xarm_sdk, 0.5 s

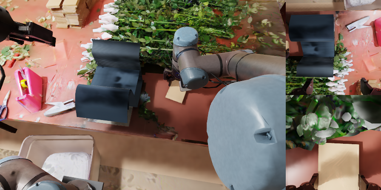R 524 -24 18, 0 0 -100, -25 -97 0, 75. L 375 360 429, 48 -1 -88, 2 100 0, 87. Camera 71 2 757, 46 16 -87, 16 -98 -9
right.set_servo_cartesian([523.7, -23.7, 17.7, -179.8, 0.3, -14.5])
right.set_gripper_position(732)
left.set_servo_cartesian([375.4, 360.1, 429.1, -179.9, 28.5, 178.7])
left.set_gripper_position(847)

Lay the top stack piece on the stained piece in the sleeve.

right.set_servo_cartesian([524.9, -24.6, 11.1, -179.8, 0.2, -14.5])
right.set_gripper_position(581)
